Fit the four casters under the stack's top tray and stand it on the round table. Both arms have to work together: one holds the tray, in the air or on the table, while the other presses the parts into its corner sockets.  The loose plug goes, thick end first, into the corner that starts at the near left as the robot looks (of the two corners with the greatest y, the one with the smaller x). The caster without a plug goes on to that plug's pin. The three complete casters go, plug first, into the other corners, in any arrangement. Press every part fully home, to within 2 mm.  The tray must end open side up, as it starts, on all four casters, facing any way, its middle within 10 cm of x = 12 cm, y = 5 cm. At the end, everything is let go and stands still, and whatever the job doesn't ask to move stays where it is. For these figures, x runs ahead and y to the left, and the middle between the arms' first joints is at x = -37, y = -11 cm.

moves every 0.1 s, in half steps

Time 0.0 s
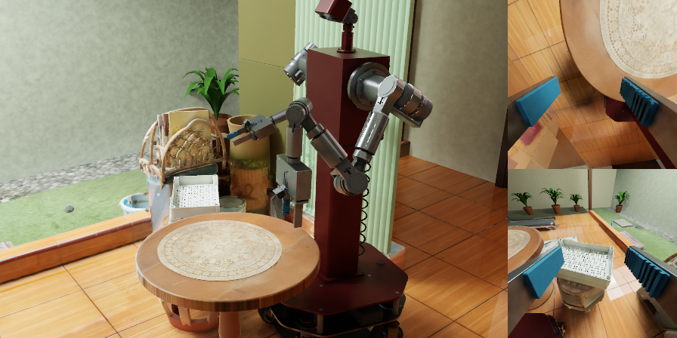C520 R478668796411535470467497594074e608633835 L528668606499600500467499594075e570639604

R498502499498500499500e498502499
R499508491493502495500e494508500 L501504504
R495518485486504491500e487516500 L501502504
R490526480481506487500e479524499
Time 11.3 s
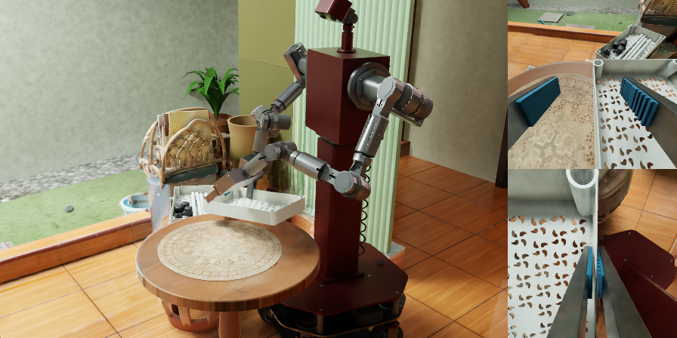C520 R498699719484598514562499578004e508634771 L469682682440565546563504577075e567643611

L500498506e501500498
hold
hold
hold
hold
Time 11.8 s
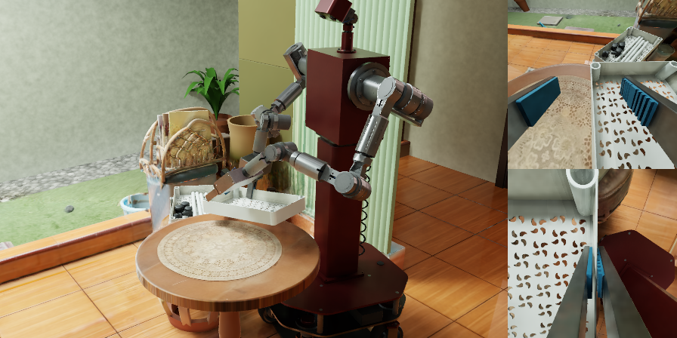C520 R498699719484598514562499578004e508634771 L469682683440565547564504577075e567643611

L497512503499498502478
L494522504498498506478
L495520502498498506492
L497518503498498506475e525538541
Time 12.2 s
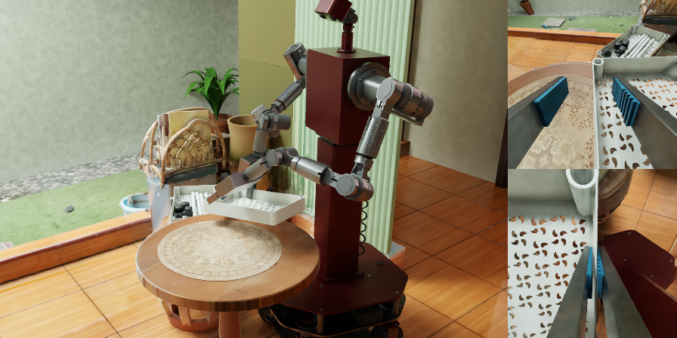C520 R498699719484598514562499578004e508634771 L468686683437563545563508577046e569646614

L496518505500498506476e530542547
L498520506501498503491
L499516504499500504500
L497512503499500502493e511516521
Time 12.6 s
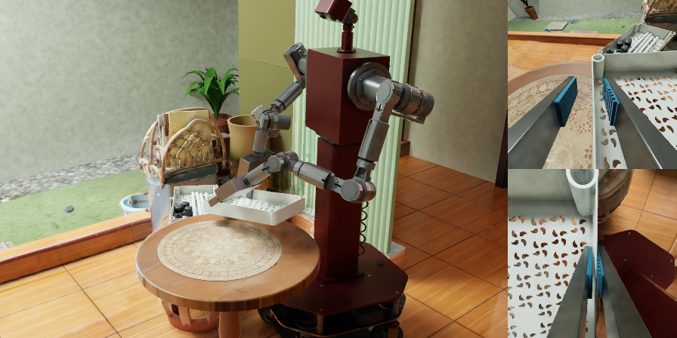C520 R498699719484598514562499578004e508634771 L467689684434561544562511578029e573652620

L497512503500500500493e508514524
L497510503
L497510503
L497508501
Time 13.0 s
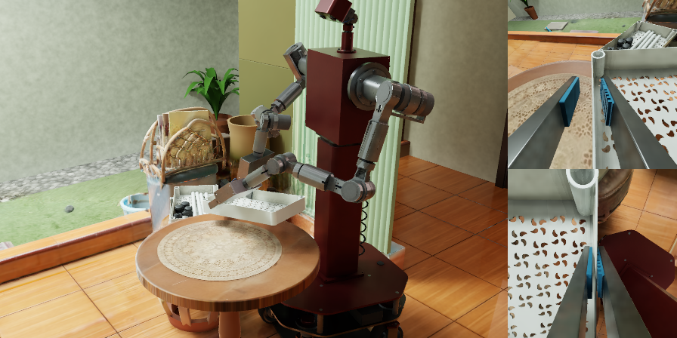C520 R498699719484598514562499578004e508634771 L467692685434561544562510578025e574653623

L497508501500500500493
L497508501500500500493e505508517
L497506501e507508517
L499506502
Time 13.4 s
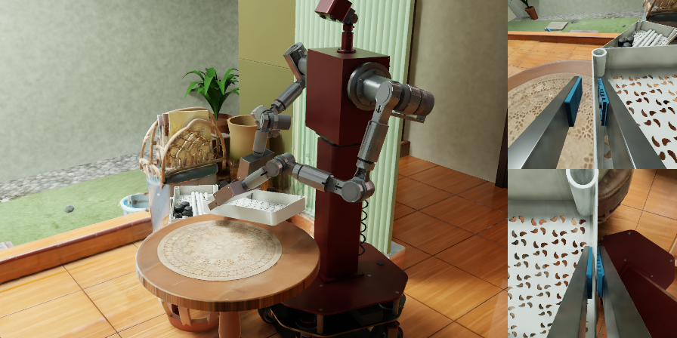C520 R498699719484598514562499578004e508634771 L466693685434561544562511578019e574654625

L497506501
L497506501
L499504502
L499504502
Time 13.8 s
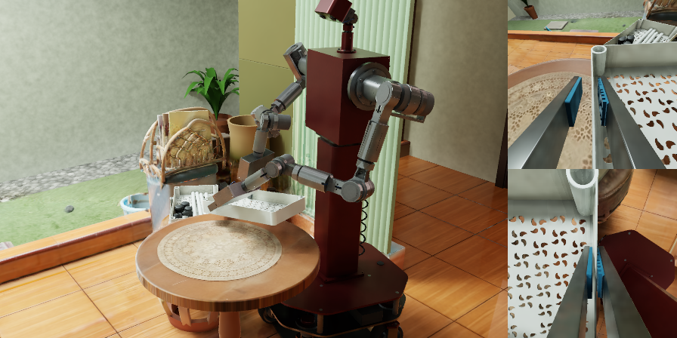C520 R498699719484598514562499578004e508634771 L466694685434561544562510578019e574654626

L497504501
hold
L499502502
L497504501
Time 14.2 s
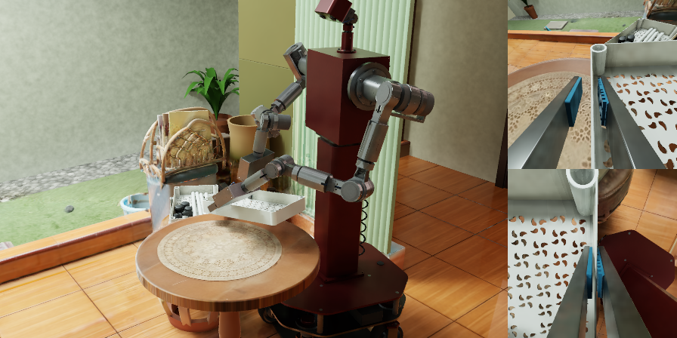C520 R498699719484598514562499578004e508634771 L466695685434561544562510578019e574655626

L497504501
L498504499e505504510
L500504500e505506510
L499504502
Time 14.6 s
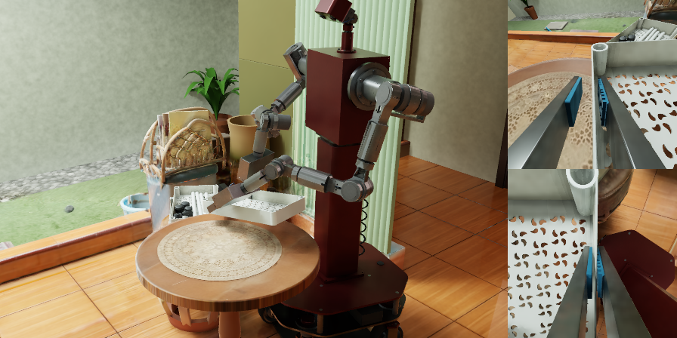C520 R498699719484598514562499578004e508634771 L465696685434561544562510578019e574655628

hold
L500502500500500500481
L500500500500500500481
hold
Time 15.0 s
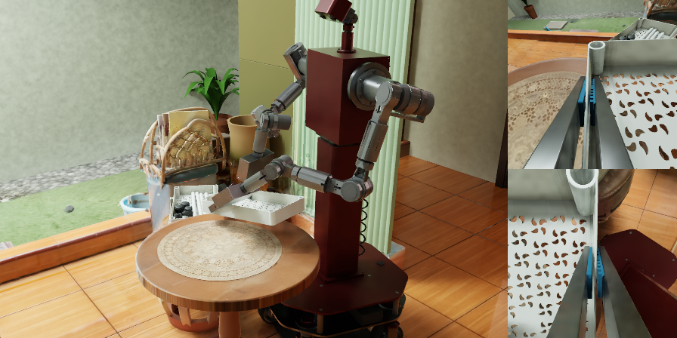C520 R497699718484598513563500578004e508634771 L465696686434561544562510578004e574655628

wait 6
R500500500500498500540
R500500500500498500540
R500500500500502500521
hold
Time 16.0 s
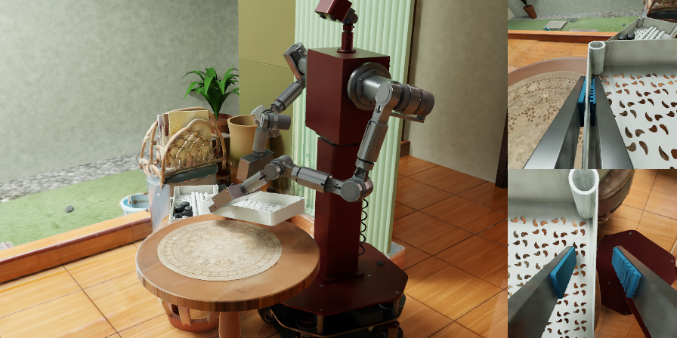C520 R497699718484598514562499579044e508634771 L465697686435561544562510578004e574655628

hold
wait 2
R500488500
R500476500
R500472500
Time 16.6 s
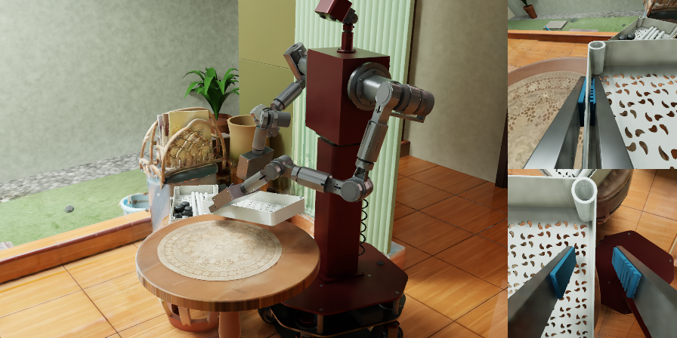C520 R497696719484598514562499578044e507633771 L465697686435561544562510578004e574655628

R503472499
R501484498
R500484500
R502474501
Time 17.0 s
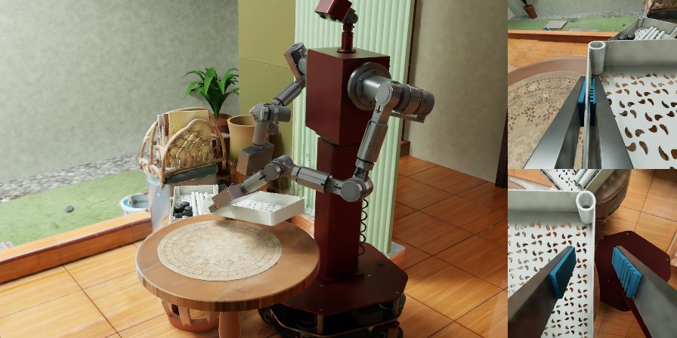C520 R497691719484598514562499578044e506631770 L465697686435561544562510578004e574655628

R502472501
R501472498
R500482500
R500494500
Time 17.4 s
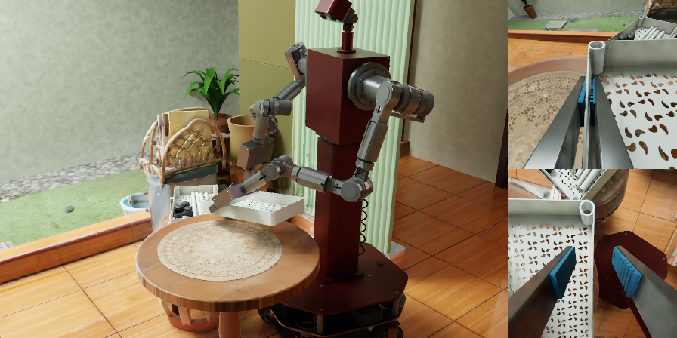C520 R498687719484598514562499578044e505630770 L465697686435561544562510578004e574655628

hold
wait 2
R491500497494512498500e495504507
R464500493481544493500e487510523
R430500494468578488500e479518541
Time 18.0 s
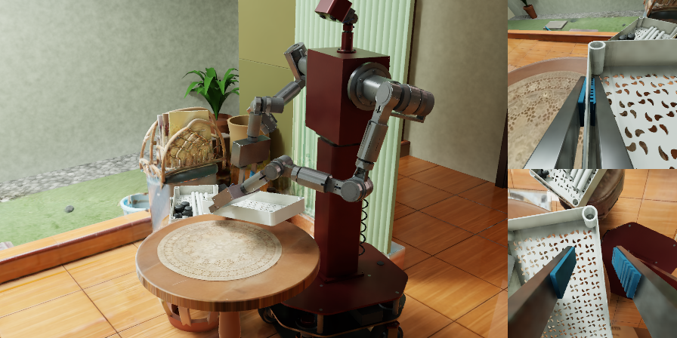C520 R492686718490599507579504561044e503631773 L465697686435561544562510578004e574655628

R401500504462600486500e476522555
R388500517465606485500e478522556
R400500523473590486500e483518547
R434500523484556490500e491510531
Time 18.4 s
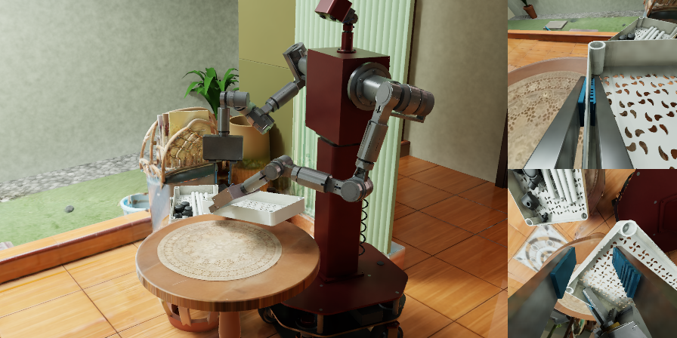C520 R470686722498599488600502495044e499635783 L465697686435561544562510578004e574655628

R475500510493520495500e498506512
R495500502
R500500500
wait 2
R485512505496514499500e501506509
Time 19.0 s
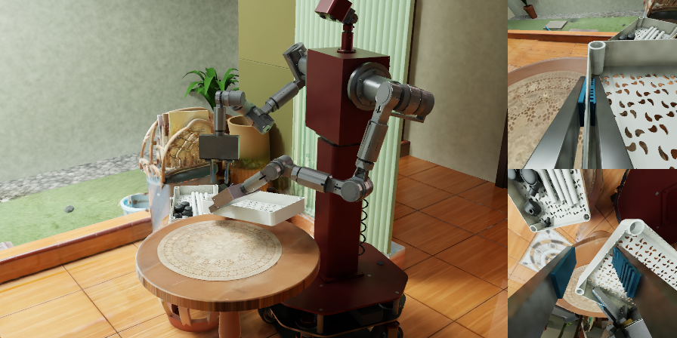C520 R468686722498599485599500488044e499636786 L465697686435561544562510578004e574655628

R444542524488546493500e504524531
R400580559481582489500e510540555
R378608602481604487500e516548572
R382618638485604488500e520546575
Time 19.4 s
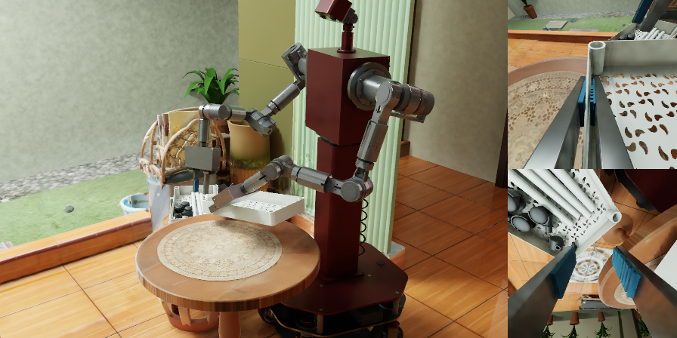C520 R447704738493596474572487432044e501643796 L465697686435561544562510578004e574655628

R406606642490588492500e522538568
R446570602495556496500e517524542
R482528543498520499500e507510517
R497504508
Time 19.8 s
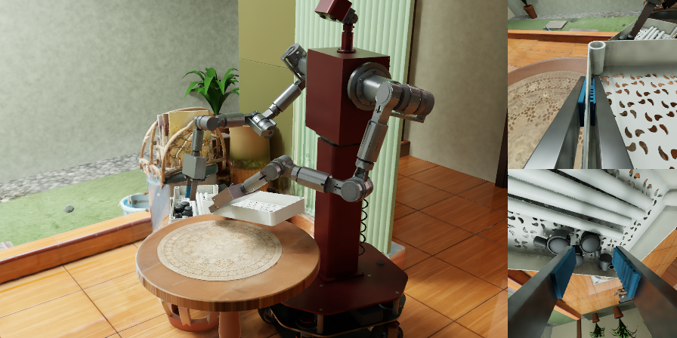C520 R437717756487596475544483412044e504648805 L465697686435561544562510578004e574655628

hold
hold
hold
R500504500
R498506499
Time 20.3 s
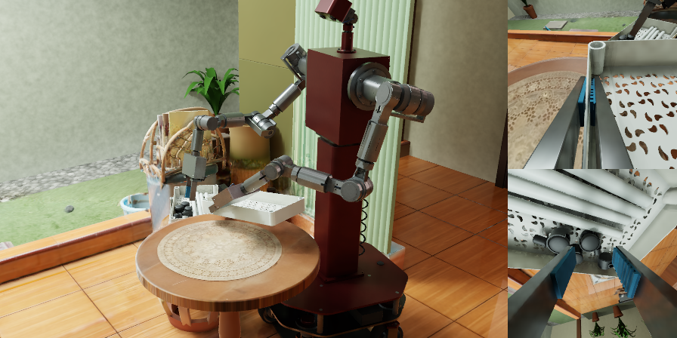C520 R437717756486596474544483412044e504648805 L465697686435562544562510578004e574655628

R498506499
R499508497
R499508497502500501500
R499506497
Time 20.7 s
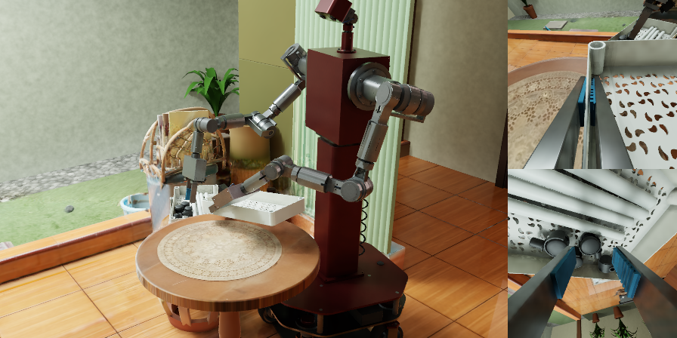C520 R437719756487596475544483412044e504648804 L465697686435561544562510578004e574655628

R499506497
R498506499500502500500
R498508499
R499506497
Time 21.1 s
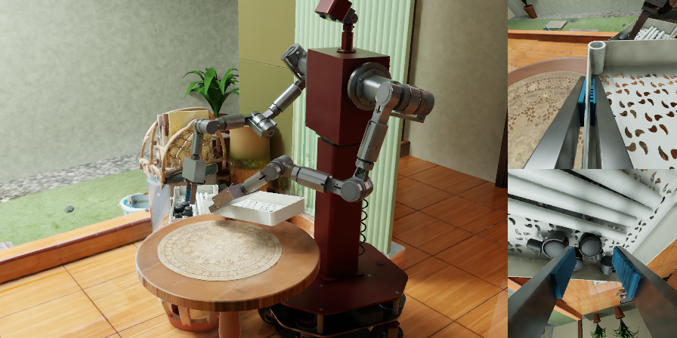C520 R436720755486596475543483411044e504648803 L465697686435562544562510578004e574655628

R500502500
hold
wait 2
R499508497
R495516496501500503500
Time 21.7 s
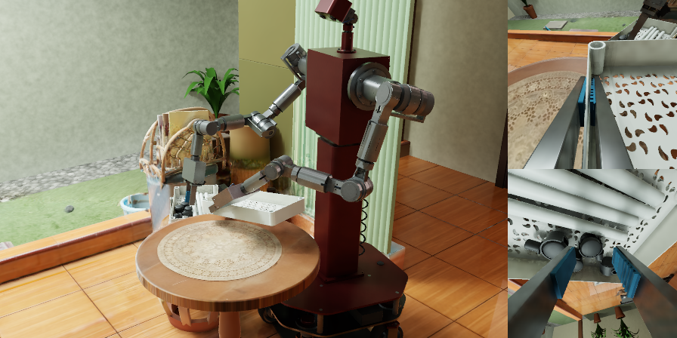C520 R436722755486596475543484411044e504648803 L465697686435562544562510578004e574655628

R494520498
R494520498
R497522497
R497526497
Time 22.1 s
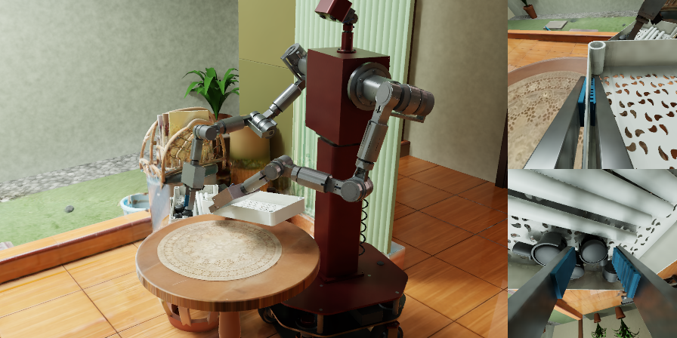C520 R435727755485596476543485411044e504648801 L465697686435562544562510578004e574655628

R499518497
R501510498
R499512497
R500508500500500500460
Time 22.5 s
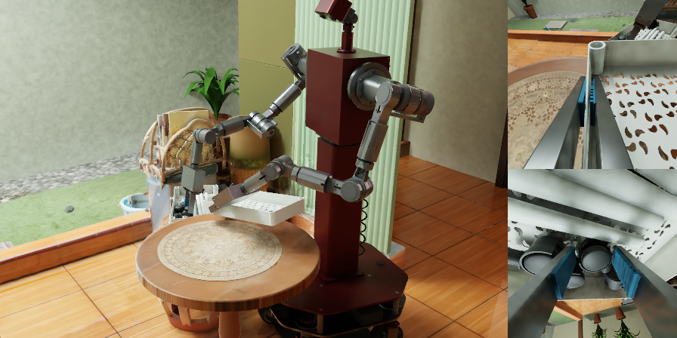C520 R435730755485596476543485411040e504647800 L465697686435562544562510578004e574655628

R500500500500500500460
R500500500500500500465
R501500498500500500465
R500500500500500500465
R501488503
R502476501
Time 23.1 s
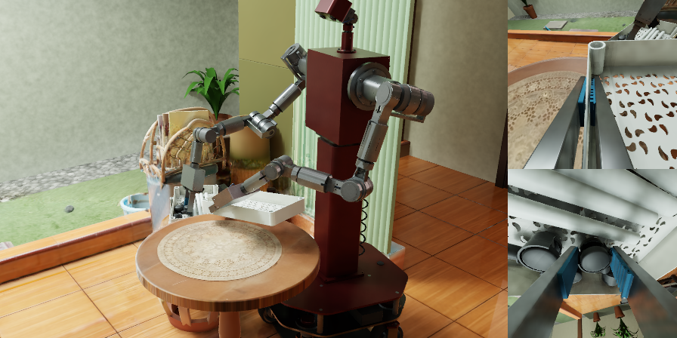C520 R434727754485596475544484412036e504648801 L465697686435562544562510578004e574655628

R503474503
R501480503
R499482502
R499476502
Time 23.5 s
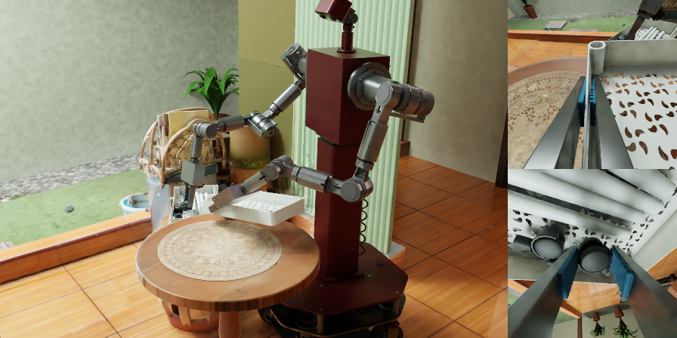C520 R435722754485596475544484412036e504648802 L465697686435562544562510578004e574655628

R500474500
R500474500
R499472502
R499476502
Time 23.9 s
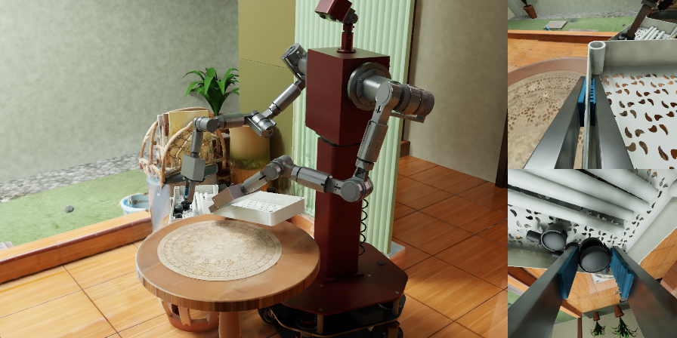C520 R435717755485596476544484412036e504648803 L465697686435562544562510578004e574655628

R500488500
hold
hold
hold
L498500495506494496497e499500502
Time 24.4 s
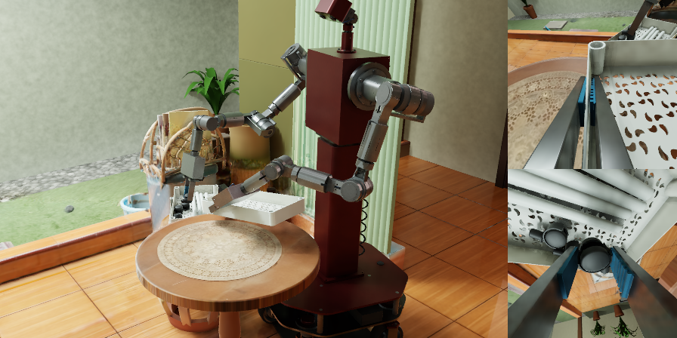C520 R435716754485596476544484412036e504647803 L465697685434562544561509579004e574655628

L492498480521480482497e496498505
L488492468539466468497e490496509
L487484465556456457497e487494512
L489476471566452452497e484492514
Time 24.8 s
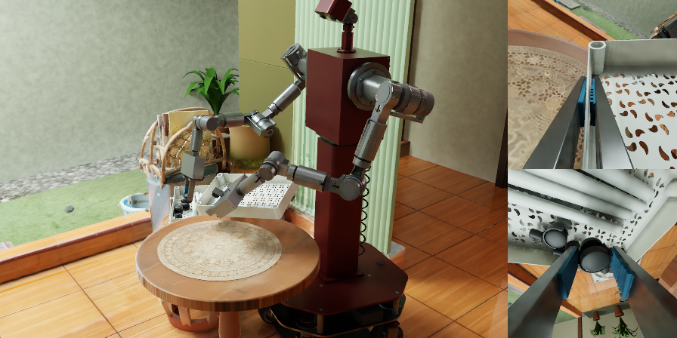C520 R435716755485596476544484412036e504647803 L463695679439563547534467588004e572654630

L493466483571454451497e486492516
L498460493565462456497e486492516
L500462500553474466497e489494513
L498474499532484482497e494496506
